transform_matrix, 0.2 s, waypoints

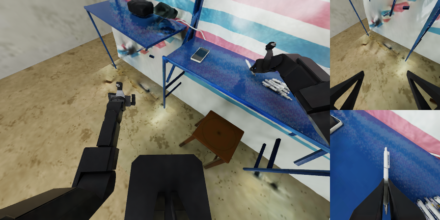R 721 -513 48, 65 -2 -76, -1 -100 2, 9. L 611 271 -66, 83 9 -55, 1 -99 -14, 99. Base. Camera 218 24 451, 48 -1 -87, -1 -100 1
right matrix: 0.757 -0.015 0.653 0.721 0.001 -1.000 -0.024 -0.513 0.653 0.019 -0.757 0.048; gripper: 0.009
left matrix: 0.561 0.013 0.828 0.611 -0.106 -0.991 0.087 0.271 0.821 -0.137 -0.554 -0.066; gripper: 0.099
base: 0.000 0.000 0.000

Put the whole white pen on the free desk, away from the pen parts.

right matrix: 0.753 -0.049 0.656 0.730 -0.031 -0.999 -0.039 -0.508 0.657 0.010 -0.753 0.042; gripper: 0.000
left matrix: 0.563 0.014 0.826 0.611 -0.106 -0.990 0.089 0.271 0.820 -0.137 -0.556 -0.066
base: 0.000 0.000 0.001
